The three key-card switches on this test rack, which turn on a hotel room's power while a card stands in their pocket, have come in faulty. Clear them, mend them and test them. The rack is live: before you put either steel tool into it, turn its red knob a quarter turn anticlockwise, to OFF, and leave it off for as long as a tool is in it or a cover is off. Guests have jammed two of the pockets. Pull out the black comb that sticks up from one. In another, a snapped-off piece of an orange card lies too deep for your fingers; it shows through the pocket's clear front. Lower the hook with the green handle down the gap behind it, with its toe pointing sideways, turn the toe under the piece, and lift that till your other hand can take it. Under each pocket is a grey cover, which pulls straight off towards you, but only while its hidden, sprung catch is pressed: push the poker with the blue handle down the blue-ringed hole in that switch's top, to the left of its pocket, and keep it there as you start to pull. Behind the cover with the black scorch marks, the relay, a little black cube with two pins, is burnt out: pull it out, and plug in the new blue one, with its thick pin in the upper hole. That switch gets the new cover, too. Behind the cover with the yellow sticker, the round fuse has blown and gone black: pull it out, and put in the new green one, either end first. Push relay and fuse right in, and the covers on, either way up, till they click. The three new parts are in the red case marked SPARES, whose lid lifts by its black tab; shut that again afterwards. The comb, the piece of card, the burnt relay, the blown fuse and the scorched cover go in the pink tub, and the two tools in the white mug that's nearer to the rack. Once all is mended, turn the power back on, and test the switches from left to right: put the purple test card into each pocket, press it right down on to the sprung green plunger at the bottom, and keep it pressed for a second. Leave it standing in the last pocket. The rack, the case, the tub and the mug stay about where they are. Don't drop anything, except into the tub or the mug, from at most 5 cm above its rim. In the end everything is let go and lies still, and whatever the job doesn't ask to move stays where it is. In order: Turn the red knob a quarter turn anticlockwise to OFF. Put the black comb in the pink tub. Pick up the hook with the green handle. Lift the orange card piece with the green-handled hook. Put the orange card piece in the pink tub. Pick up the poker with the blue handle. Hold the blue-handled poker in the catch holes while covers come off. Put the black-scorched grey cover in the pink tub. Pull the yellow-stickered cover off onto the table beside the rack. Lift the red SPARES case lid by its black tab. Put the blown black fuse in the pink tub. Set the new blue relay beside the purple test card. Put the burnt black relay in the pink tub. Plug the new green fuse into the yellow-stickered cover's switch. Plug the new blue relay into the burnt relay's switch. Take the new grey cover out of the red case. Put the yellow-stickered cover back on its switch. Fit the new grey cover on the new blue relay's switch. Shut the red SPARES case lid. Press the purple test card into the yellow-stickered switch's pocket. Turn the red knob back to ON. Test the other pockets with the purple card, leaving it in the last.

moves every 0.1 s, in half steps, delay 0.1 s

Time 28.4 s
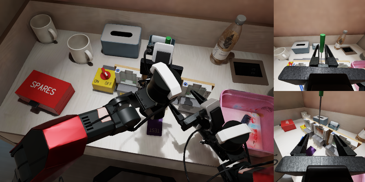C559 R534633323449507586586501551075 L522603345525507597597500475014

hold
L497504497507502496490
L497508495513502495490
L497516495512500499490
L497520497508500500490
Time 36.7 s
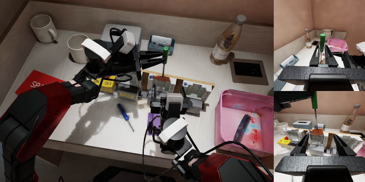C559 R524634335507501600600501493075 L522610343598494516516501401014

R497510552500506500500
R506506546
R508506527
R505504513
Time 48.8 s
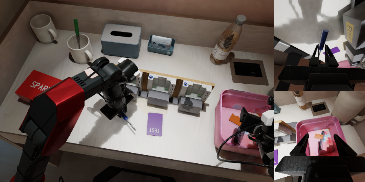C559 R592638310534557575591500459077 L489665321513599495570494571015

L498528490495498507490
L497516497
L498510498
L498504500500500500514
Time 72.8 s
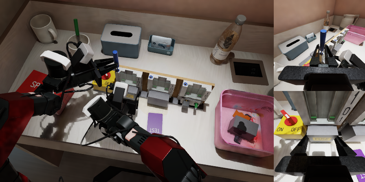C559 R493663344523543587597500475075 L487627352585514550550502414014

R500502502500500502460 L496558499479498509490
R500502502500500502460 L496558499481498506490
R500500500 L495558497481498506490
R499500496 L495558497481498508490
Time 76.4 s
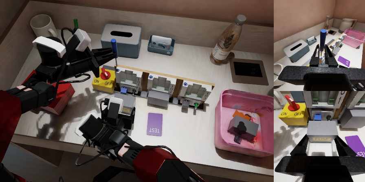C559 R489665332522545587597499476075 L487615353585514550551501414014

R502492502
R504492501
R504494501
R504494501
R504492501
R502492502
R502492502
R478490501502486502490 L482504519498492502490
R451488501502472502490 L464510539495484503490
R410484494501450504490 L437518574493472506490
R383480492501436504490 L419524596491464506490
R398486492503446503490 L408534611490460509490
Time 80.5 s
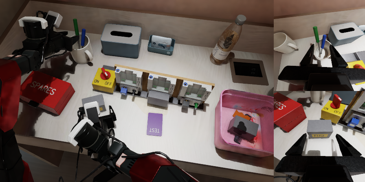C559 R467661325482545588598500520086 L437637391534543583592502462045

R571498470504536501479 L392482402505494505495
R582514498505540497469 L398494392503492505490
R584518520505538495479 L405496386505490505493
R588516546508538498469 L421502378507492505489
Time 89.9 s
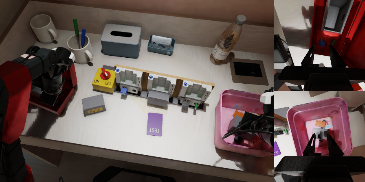C559 R591645308524581553591500458033 L424664339467594508522500597042

R500504502
hold
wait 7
R493476495 L498516498500500498493
R488452491502498500500 L498532498500500498493
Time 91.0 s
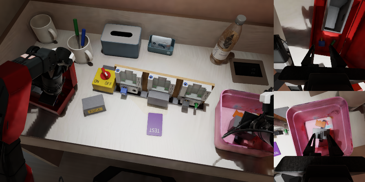C559 R591645308524582552591500458033 L424664339467594508523499597039

R451450503512496497500 L495536497
R417460513519494494500 L495534497
R380484521524488490500 L497522497
R363500527526486490500 L497512497
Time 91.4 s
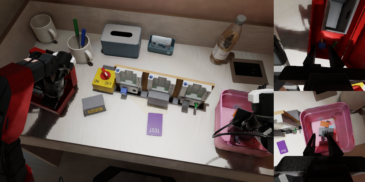C559 R578638310527575561591501459033 L424669339467594509523499597036

R354526527526484490500 L498504498498500500464
R357538530528484489500 L498504498498500500464
R383584527529484485500 L498504498498500500478
R405612524535484484500 L500504500500500500479
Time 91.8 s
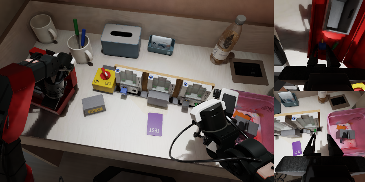C559 R555640316526559577594504466033 L424670339467594508523499597022

R437628512529486483500 L500504500500500500479
R453622509525488484500 L498504498498500500479
R478588521516492488500
R497562531504496491500
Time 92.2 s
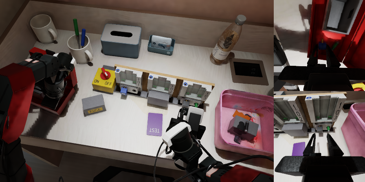C559 R543657321523539589597502474033 L424670339467594508523499597022

R505530521 L498482500
R504510509 L498460500
L499448504
L499448504
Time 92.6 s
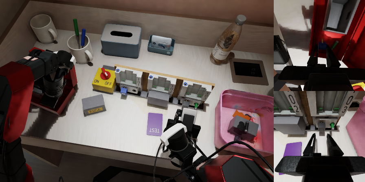C559 R544664324524538589597499474033 L424666338467594506523502597022

L499464504
R500496500 L498478502
L498492500
L498496500
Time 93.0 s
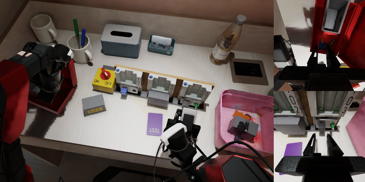C559 R543663324524537590597499474033 L424660339467594507523501597022

hold
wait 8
R505498515500500502500 L523492495502512500490
R509494531 L545484490502522500490
R512494536 L586468481502542500490
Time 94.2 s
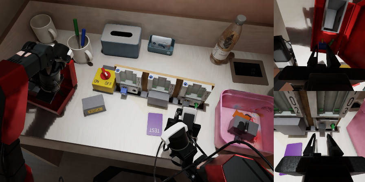C559 R544663326523537590597500475033 L426659338467594509527500596022

R509498533 L609460475500556500490
R506504519 L629460473502564498490
R502504508 L635466471502566498490
R498504502500500500466 L639484471500568498490
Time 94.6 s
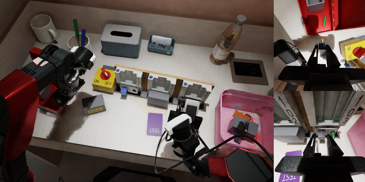C559 R545661331523536590597501474033 L446652334473594521561500579022

R498502500500500500466 L640500468500568498490
R500502500500500500479 L638524469500566500490
R500502500500500500479 L637544469500566500490
R500502500500500500479 L630558468500564500490
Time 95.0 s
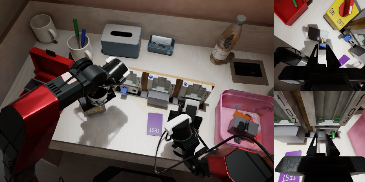C559 R545662331523537590597501475021 L476653327488594532593499538022

L624566468498560500490
L598566472498548500490
L577564476498536500490
R496502491 L540554485498518502490
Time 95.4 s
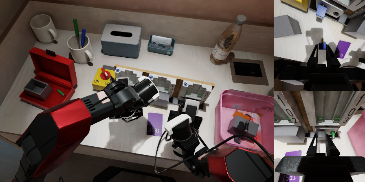C559 R545662331523536590597501475021 L494663323499594535600499507022

R494502483 L515548493498506502490
R494502473 L501532496
R492504467 L499518496
R492504463 L502508498500500500520
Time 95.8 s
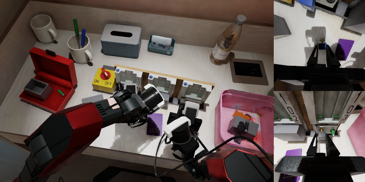C559 R545663328523537590597501475021 L498669322500594534600499502022

R490498465 L502506498500500500520
R491494477 L501504496498502500517
R495496489 L501504496
R499498496 L500504498
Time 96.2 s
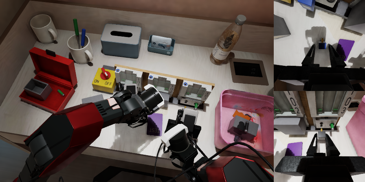C559 R543663324523537590597501475021 L498670322500594534600499501040

L502504498
L502504498
L502504498
L500504498
L502504498
hold
hold
hold
L500504498
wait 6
R509480496496502501490 L501476496
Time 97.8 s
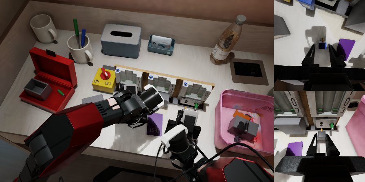C559 R543663323523537590597501475021 L497670322500594534600499501040

R519458492494504501490 L502450491
R536420488493508506490 L488426501503496497500
R554396484492512508490 L472416511505492497500
R581394478492512508490 L430428534508482498500
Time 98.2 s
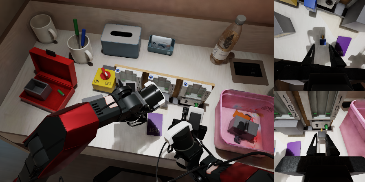C559 R550654319528545585595498470021 L495660321499594533600501502040

R597402474492512510490 L398446556510474500500
R618430469492514508490 L369460554509468502500
R626450469495512505490 L363462545509468502500
R630470468495512505490 L360466532509468502500
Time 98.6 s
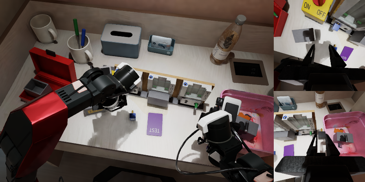C559 R567642315530552580594500465021 L476652330492592538598501518040

R630484466493512504490 L356470524511466502500
R603502475495510503490 L361500529512458506495
R578516480497510503490 L366528541512450506495
R541536489 L385562546510446508494
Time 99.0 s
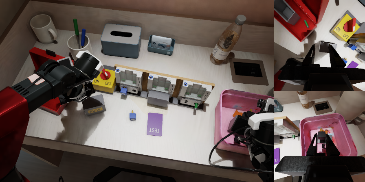C559 R588640310533556576591500460021 L450649336481589542591500542038

R518548496 L400580549510444508500
R504536499498500500525 L428572537506458507500
R502522498496500499525 L446556523504470507500
R502506502498500500521 L470528511503486503500
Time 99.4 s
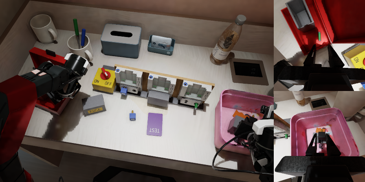C559 R591646308534557575591501458033 L433662345463585538572500569034

L488508503
hold
hold
hold
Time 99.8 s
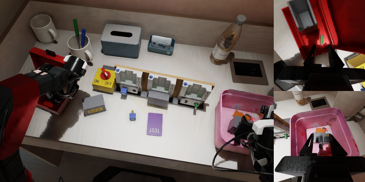C559 R591646308534557575591501458045 L431665346461584537569500572034

hold
hold
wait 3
R492476494500498498500 L497516503498498500494
R485454487 L495532505498498500494
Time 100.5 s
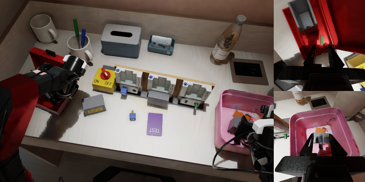C559 R591647308534558574591500458045 L430664346461584538569499572033

R450448505504492499500 L493538504
R417452523508488500500 L492540500496500501500
R382476533506482499500 L496524499
R362496535502478498500 L498512500
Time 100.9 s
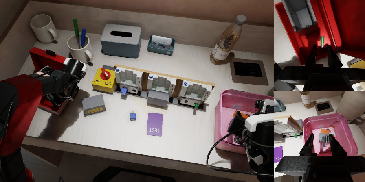C559 R581638310531555577593501462045 L429670347461584537569500573028

R351514532502476498500 L500506500
R350518526503478497500 L502506498
R351528521503480497500 L502504498498500500472
R351534521503480497500 L502504498498500500472
